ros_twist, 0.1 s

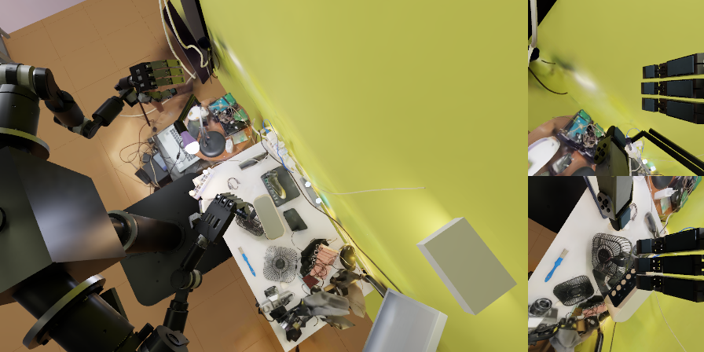R 328 -150 225, 21 -24 -95, -96 15 -25, 40, tips -110 -65 131, -108 -110 130, -83 -129 131, -60 -148 125. L 417 444 295, 78 2 -63, 63 0 78, 65, tips -112 58 136, -123 130 137, -98 150 137, -75 170 130. Camera 393 -329 1278, 13 22 -97, 85 -52 0

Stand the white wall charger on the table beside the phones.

right_twist: {linear: {x: 0.005, y: -0.013, z: 0.000}, angular: {x: 0.00, y: 0.00, z: 0.00}}
right_gripper: {position: 0.039}
right_thumb: {thumb_x: 0.000, thumb_y: 0.000, thumb_z: 0.000}
right_index: {index_x: 0.000, index_y: 0.000, index_z: 0.000}
right_middle: {middle_x: 0.000, middle_y: 0.000, middle_z: 0.000}
right_ring: {ring_x: 0.000, ring_y: 0.000, ring_z: 0.000}
left_twist: {linear: {x: 0.000, y: 0.000, z: 0.000}, angular: {x: 0.00, y: 0.00, z: 0.00}}
left_gripper: {position: 0.064}
left_thumb: {thumb_x: 0.000, thumb_y: 0.000, thumb_z: 0.000}
left_index: {index_x: 0.000, index_y: 0.000, index_z: 0.000}
left_middle: {middle_x: 0.000, middle_y: 0.000, middle_z: 0.000}
left_ring: {ring_x: 0.000, ring_y: 0.000, ring_z: 0.000}
